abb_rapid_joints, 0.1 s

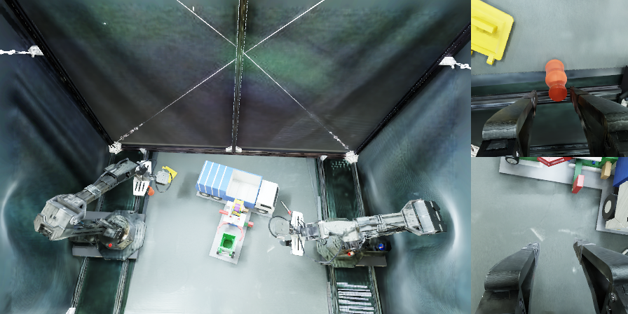R joints 5 -33 51 -10 42 16, -6 -191 161, 7 50 -87, 100 -8 3, 36. L joints 64 -17 50 -1 55 66, 206 379 79, 1 -3 -100, -100 4 -1, 37. Camera -218 11 1257, 44 -2 -90, 3 -100 3
T_ROB_R: MoveAbsJ [5.3,-33.3,51.1,-10.1,42.2,16.0], vmax, fine, tool0;
T_ROB_R: g_MoveTo 35.8;
T_ROB_L: MoveAbsJ [64.3,-16.5,50.0,-0.8,54.6,66.4], vmax, fine, tool0;
T_ROB_L: g_MoveTo 37.3;

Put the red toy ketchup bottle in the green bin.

T_ROB_R: g_MoveTo 34.9;
T_ROB_L: MoveAbsJ [63.9,-16.5,50.9,-0.8,54.2,66.7], vmax, fine, tool0;
T_ROB_L: g_MoveTo 36.8;
